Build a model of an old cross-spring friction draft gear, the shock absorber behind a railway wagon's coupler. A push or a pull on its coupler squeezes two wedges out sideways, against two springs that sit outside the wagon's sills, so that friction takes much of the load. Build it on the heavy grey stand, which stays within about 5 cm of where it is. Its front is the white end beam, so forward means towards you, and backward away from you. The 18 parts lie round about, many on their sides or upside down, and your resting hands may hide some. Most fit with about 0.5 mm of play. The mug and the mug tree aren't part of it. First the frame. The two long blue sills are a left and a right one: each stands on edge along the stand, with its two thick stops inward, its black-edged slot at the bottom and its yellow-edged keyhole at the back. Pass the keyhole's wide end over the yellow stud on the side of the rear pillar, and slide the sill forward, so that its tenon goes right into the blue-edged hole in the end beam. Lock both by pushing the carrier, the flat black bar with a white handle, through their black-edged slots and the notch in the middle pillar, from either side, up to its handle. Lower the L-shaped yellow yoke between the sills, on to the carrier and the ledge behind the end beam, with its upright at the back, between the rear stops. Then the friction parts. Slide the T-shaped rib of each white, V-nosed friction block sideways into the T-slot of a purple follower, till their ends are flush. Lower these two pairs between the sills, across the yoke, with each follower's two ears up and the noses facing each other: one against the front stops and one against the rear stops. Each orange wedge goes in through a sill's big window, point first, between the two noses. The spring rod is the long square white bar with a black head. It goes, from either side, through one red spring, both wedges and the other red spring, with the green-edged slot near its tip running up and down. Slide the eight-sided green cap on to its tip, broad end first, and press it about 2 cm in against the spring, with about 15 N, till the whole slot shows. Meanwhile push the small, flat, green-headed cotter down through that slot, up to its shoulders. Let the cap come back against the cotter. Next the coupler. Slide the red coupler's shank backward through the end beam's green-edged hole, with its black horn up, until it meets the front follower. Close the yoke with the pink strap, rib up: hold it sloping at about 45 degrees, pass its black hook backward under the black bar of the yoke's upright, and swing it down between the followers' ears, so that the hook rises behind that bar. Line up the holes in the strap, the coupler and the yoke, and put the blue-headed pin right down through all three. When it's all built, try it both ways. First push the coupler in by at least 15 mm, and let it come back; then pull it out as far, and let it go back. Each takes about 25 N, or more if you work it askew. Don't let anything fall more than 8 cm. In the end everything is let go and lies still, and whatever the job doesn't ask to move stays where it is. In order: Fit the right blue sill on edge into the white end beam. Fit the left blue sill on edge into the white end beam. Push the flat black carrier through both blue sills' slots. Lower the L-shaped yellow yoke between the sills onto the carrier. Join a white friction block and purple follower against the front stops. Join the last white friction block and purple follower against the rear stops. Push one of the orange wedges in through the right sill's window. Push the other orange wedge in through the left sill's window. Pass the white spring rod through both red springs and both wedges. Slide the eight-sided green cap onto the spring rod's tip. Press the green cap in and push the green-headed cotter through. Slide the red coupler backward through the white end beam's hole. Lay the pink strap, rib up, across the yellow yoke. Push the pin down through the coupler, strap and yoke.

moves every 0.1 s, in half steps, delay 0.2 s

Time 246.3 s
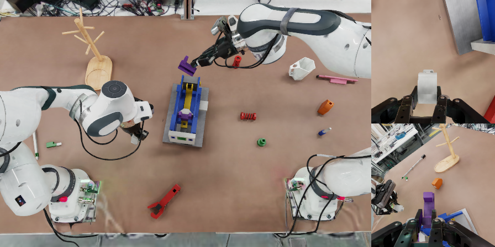C570 R505684382420560492528548583017e619592301 L447727320498600493587498450033e372587273

R504480455463512508490 L600422575545580504490
R504478461471510509490 L596420582546582508490
R503478474480508508490 L587420589546582515490
R503478486487506506490 L580422595546580521490
